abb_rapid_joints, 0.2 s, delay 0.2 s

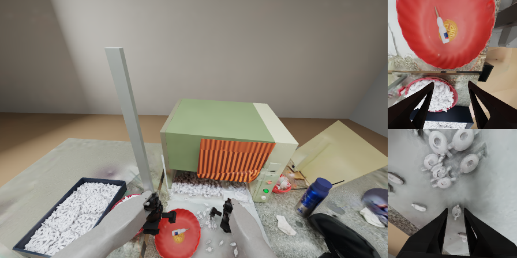R joints -11 -7 19 73 73 -42 79, 526 -135 18, -1 1 -100, 89 -45 -2, 34. L joints 17 45 -42 -101 -41 36 83, 471 242 152, 0 0 -100, -100 0 0, 70. Torso joints -158. Base. Camera 152 60 912, 85 1 -53, 2 -100 2
T_ROB_R: MoveAbsJ [-10.6,-6.8,18.6,72.9,72.7,-41.7,78.8], vmax, fine, tool0;
T_ROB_R: g_MoveTo 34.0;
T_ROB_L: MoveAbsJ [17.2,45.4,-41.8,-100.6,-41.5,36.2,82.7], vmax, fine, tool0;
T_ROB_L: g_MoveTo 70.1;
Set_torso [-157.5];
Set_base [0.0,0.0,0.0];

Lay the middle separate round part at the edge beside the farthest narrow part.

T_ROB_R: MoveAbsJ [-10.0,-4.4,15.3,72.3,76.1,-39.4,78.6], vmax, fine, tool0;
T_ROB_R: g_MoveTo 9.2;
T_ROB_L: g_MoveTo 70.2;
Set_base [0.0,-0.1,0.0];
